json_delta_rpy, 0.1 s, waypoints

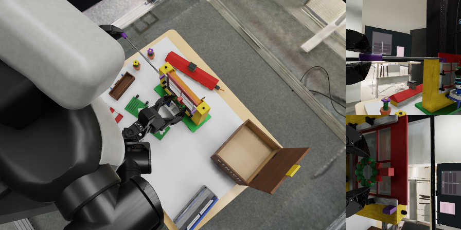R 327 -14 143, 94 2 -34, 3 -100 0, 57. L 316 355 194, 79 -62 -2, -3 -2 -100, 15. Camera 117 -236 1142, 15 19 -97, 78 -62 0

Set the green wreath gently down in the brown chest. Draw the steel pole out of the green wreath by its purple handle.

{"right": {"position": {"x": -31.0, "y": -27.4, "z": 11.2}, "rotation": {"roll": -0.2, "pitch": 4.0, "yaw": 2.8}, "grip": 0.56}, "left": {"position": {"x": -6.4, "y": -14.1, "z": 11.6}, "rotation": {"roll": -2.7, "pitch": 9.6, "yaw": -2.1}, "grip": 0.00}}
